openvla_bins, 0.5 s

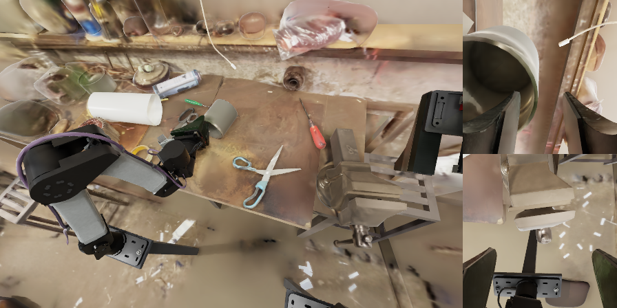R 307 20 274, 24 1 97, 96 17 -24, 87. L -99 -108 638, 5 -85 53, -25 -52 -81, 38. Camera 590, -14 -49 -86

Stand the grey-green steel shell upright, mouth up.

128 128 128 128 128 128 255 133 120 132 128 128 127 110
